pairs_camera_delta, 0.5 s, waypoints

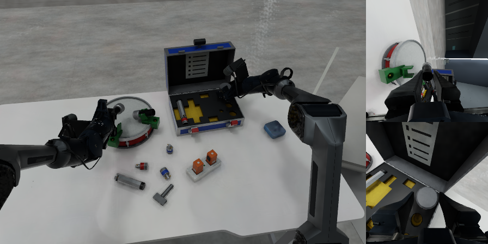R 163 -126 960, -51 -2 86, 74 -51 43, 57. L -220 -20 764, 1 -40 92, 11 -91 -40, 24. Camera 723, 2 -65 -76

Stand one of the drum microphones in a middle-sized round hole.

R: position x=+6 y=-10 z=-59 rotation rx=-2.8 ry=-2.1 rz=+4.8 grip=+1 | L: position x=+85 y=-42 z=-23 rotation rx=+16.4 ry=+10.9 rz=+14.3 grip=-24
